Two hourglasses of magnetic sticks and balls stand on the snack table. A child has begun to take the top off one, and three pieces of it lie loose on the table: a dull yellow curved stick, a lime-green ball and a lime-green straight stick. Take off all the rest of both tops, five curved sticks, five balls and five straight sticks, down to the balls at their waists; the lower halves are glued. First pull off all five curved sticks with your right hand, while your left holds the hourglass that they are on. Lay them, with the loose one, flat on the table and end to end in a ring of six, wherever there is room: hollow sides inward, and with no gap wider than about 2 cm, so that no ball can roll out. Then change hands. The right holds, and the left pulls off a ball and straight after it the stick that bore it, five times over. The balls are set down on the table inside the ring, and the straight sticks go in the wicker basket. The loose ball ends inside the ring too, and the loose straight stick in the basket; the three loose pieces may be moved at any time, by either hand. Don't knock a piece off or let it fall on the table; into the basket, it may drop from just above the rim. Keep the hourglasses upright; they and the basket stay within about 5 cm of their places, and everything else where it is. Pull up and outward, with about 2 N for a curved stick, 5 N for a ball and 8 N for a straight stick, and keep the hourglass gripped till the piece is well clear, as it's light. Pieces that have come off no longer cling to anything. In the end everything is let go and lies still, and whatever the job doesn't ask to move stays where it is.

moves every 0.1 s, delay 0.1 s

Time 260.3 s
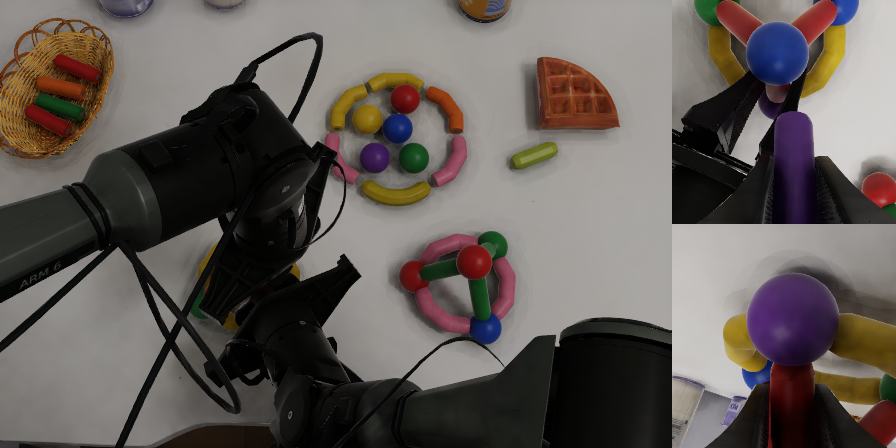C570 R478694303470567568423525442017 L483669301499600502554499584016

L498494495
L498496496
L499496496
L499496496
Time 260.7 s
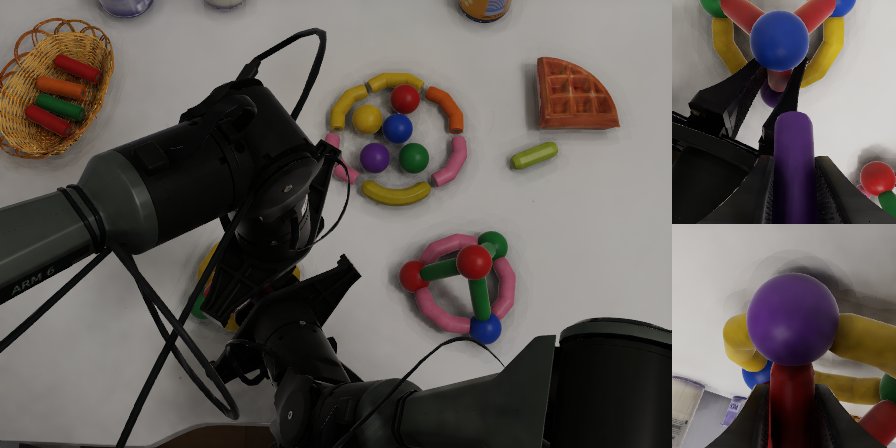C570 R478694303470567568423525442017 L484667300499600501554499584016

L499497497
L499498498
hold
hold
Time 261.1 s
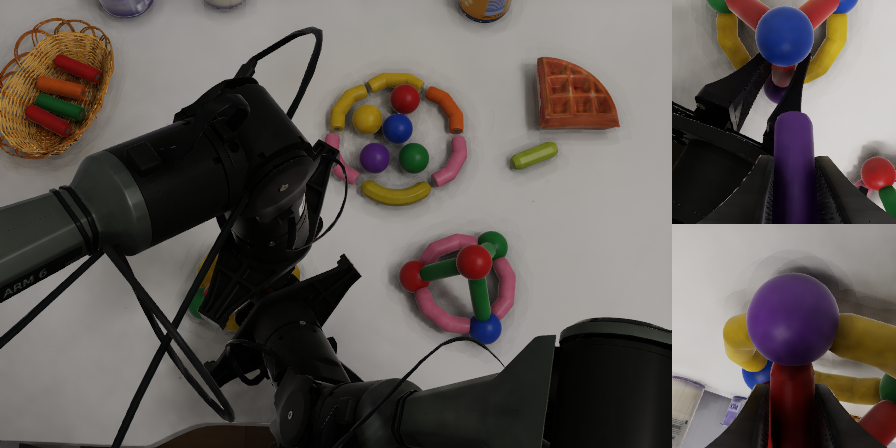C570 R478694303470567568423525442017 L484666300500600501553499585016

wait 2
L495500504
L491499508
L485497513500501502490
L481496517
R500500500500500499521 L478496521501502502490
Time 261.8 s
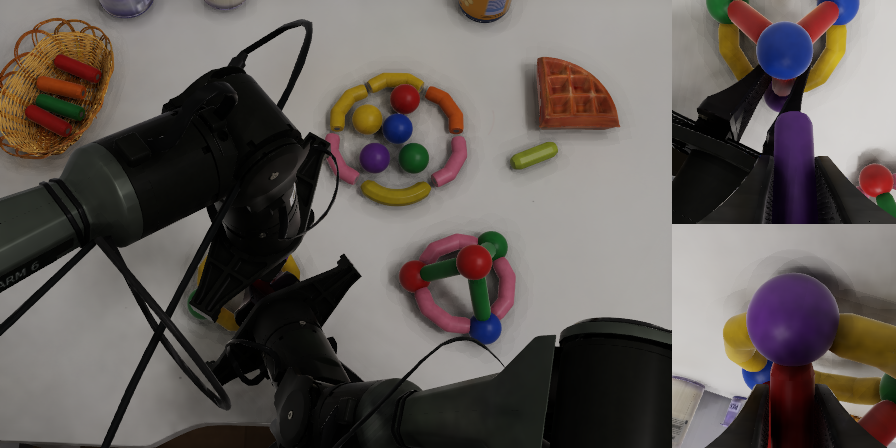C570 R478694303470567568423525442017 L481666301499600500552500585016

R500500500500500500521 L477495523502503502490
R499499500500500500514 L476496524502503502490
R498497501 L475496525503503502490
R501491495 L474498525503503502490
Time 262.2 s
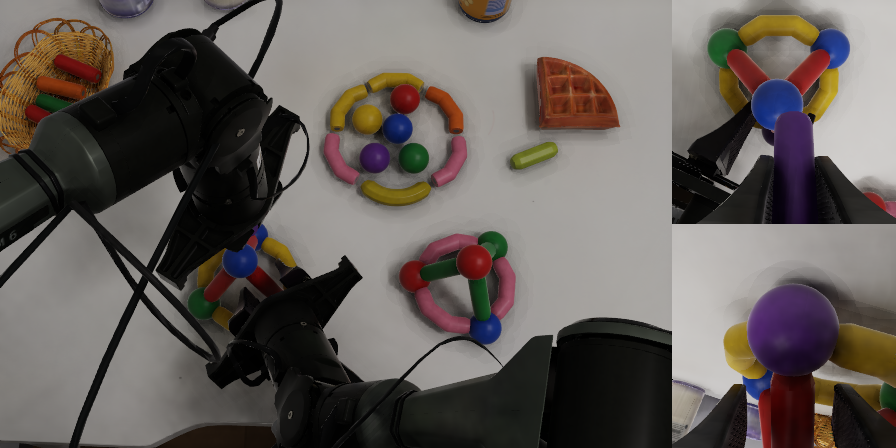C570 R478694303471568568423525442036 L474665308498600500553501585016

R504486489 L473499524503503502490
R508477481 L473501524503503502490
R510470474 L473502524503503503490
R516469474501502501500 L473504524503503503490
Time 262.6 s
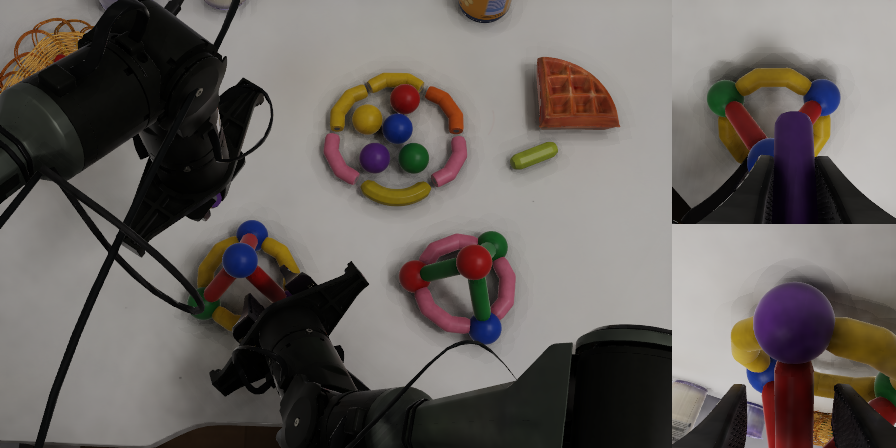C570 R480691300471569567423524442036 L466665314496600501554501584016

R521471477500505501500 L473505524503503503490
R532479484497512502525 L473507524502503502490
R539485490495518502525 L474509525502503502490
R543491494493521503513 L474511525502504503490
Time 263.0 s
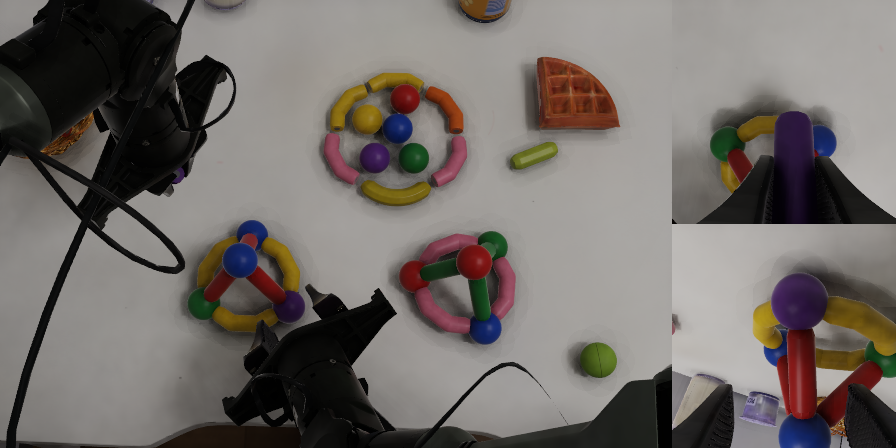C570 R486684292475570567418522447054 L458666320495600502555501583016

R544494496493523504500 L474512525502504503490
R543496497493523504500 L474511526503503503490
R543497497493524505500 L474511526503503502490
R543498497493524505500 L474510526503503502490
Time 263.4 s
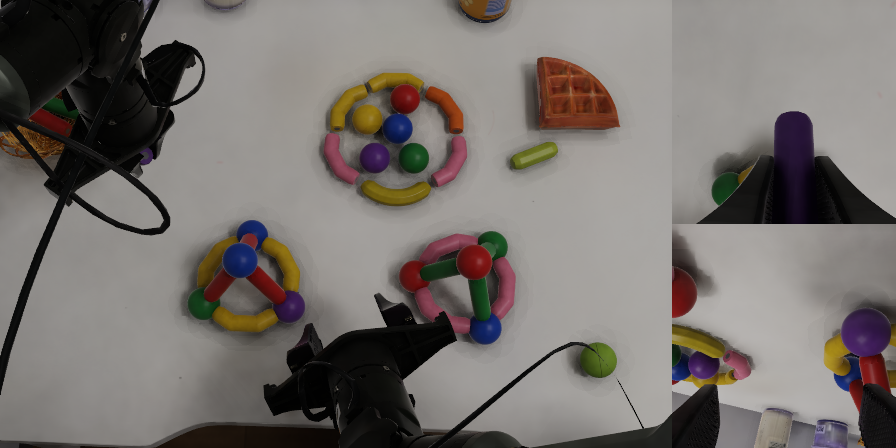C570 R500683290488575565407515466061 L450668326493600502557502582016

R543499497493525505500 L473510526503504502490
R543499498494525504500 L473510526503504502490
R542499498494525504500 L473510526503503503490
R542499497494525504500 L473510526503503503490
